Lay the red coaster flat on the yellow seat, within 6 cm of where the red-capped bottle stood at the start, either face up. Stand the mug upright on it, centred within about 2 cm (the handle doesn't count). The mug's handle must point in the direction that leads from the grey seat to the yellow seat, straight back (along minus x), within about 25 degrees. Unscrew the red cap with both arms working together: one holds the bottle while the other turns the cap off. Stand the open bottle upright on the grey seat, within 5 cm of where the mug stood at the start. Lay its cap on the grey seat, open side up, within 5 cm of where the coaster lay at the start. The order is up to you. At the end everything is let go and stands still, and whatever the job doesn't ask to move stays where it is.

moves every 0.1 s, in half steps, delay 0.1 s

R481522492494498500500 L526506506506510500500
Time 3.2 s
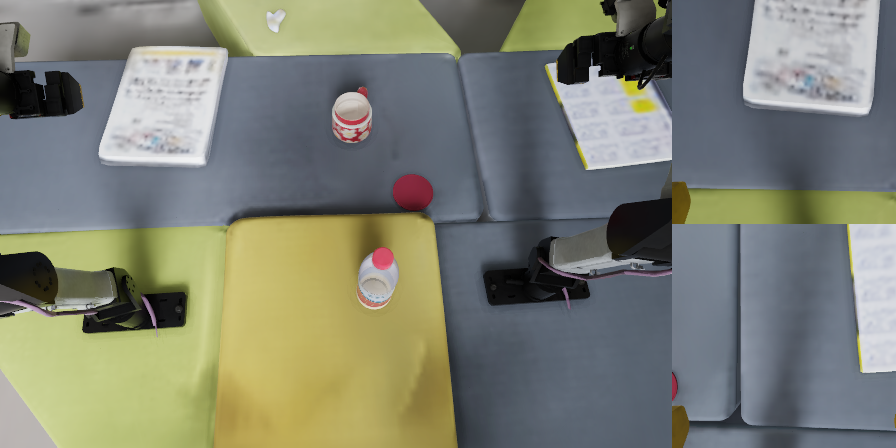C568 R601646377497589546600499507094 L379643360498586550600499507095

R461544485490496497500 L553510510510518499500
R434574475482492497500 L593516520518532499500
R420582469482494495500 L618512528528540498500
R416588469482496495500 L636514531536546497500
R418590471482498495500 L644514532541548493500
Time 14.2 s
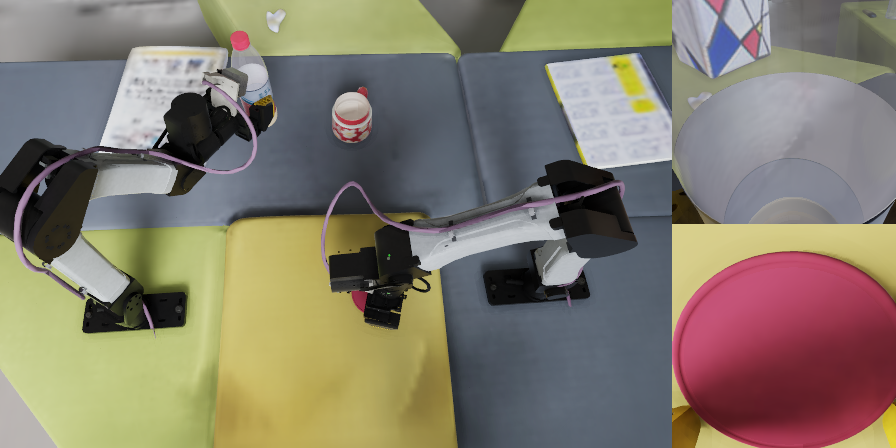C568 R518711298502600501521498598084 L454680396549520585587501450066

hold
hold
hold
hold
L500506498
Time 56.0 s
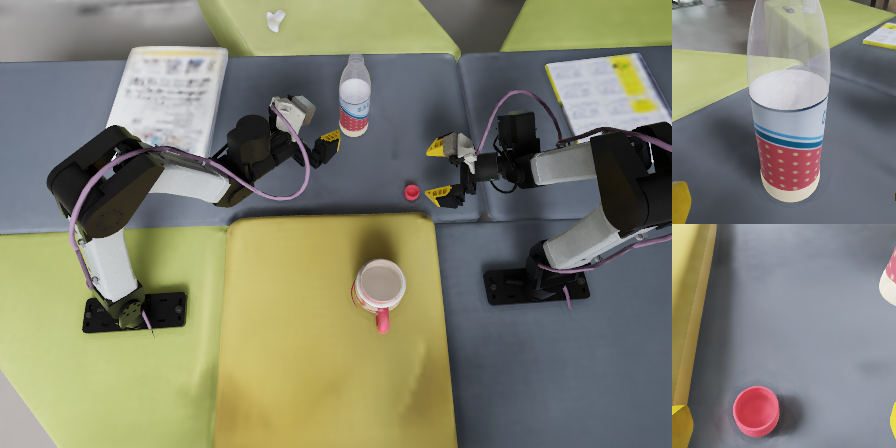C568 R542704362409540512511497599092 L487689386569519570571501430094

R511496465489488491500
R500492476498490500500
R495482494506492504500
R492474503511492507500
R489472507513492509500
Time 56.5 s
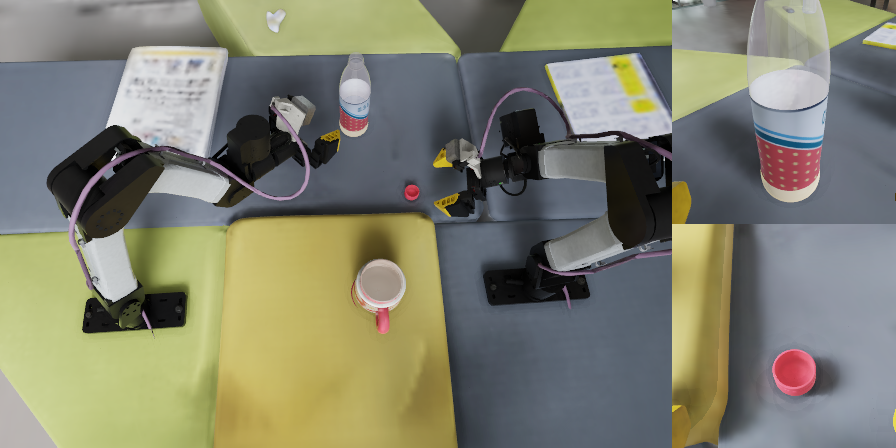C568 R545707356413550504509507599093 L487689386569519570571501430094

R489472509513494509500
R489478507509496509500
R492484501505496508500
R494488502503496506500
R496492502
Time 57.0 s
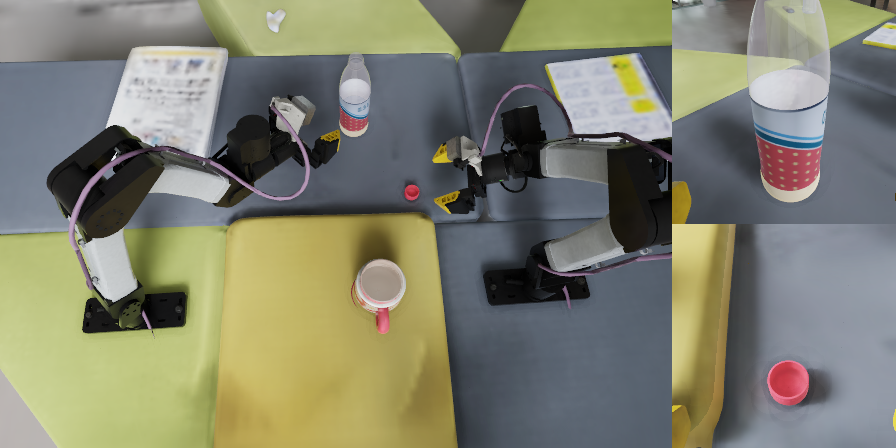C568 R545704357412547505507502600093 L487689386569519570571501430094

R496496502
hold
hold
hold
R502504498
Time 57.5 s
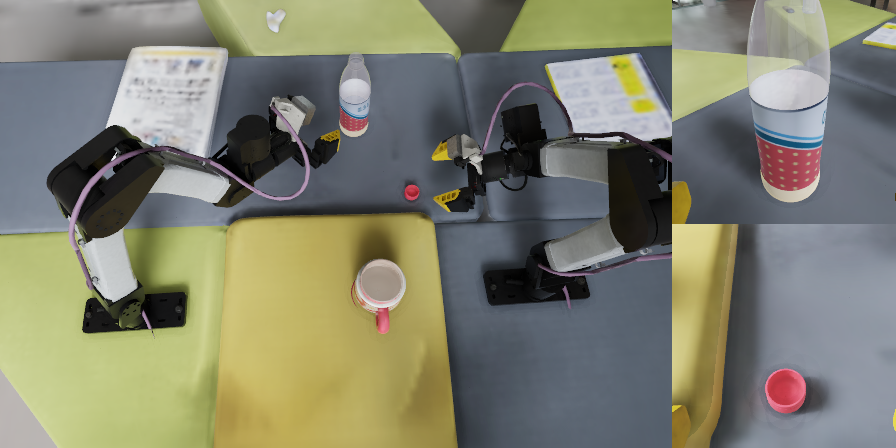C568 R544703358411545505506501600093 L487689386569519570571501430094

R502504498
hold
R500504498
R500504498
hold
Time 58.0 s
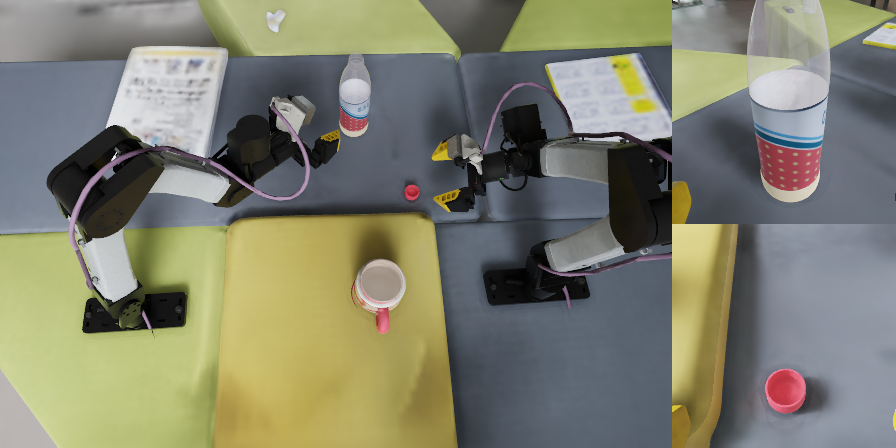C568 R544703358411545505506501600093 L487689386569519570571501430094

hold
hold
hold
hold
hold
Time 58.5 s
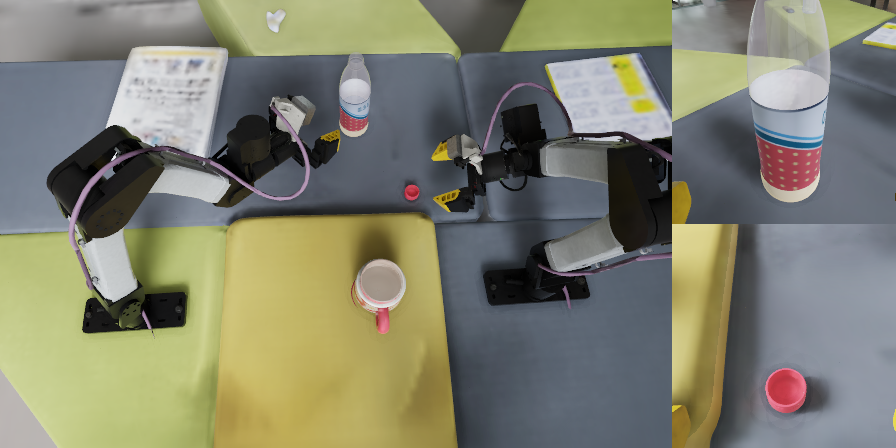C568 R544703358411546505506501600093 L487689386569519570571501430094

hold
hold
hold
hold
hold
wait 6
done
